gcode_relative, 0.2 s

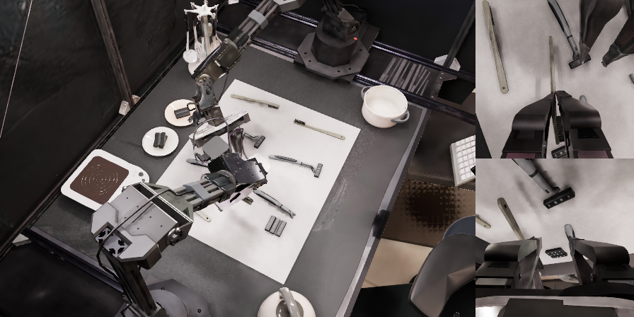R 57 57 70, -51 28 -81, -45 -89 -3, 28. L 21 122 62, 31 -23 -92, -30 -94 13, 1. Camera -244 589 989, 27 -49 -83, -88 -48 0

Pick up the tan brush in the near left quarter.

T1 G91 G1 X7.1 Y14.4 Z-1.4 A-0.3 B-0.7 C2.7 S28.3
T2 G91 G1 X-0.8 Y0.4 Z-0.1 A0.1 B0.2 C0.3 S0.0
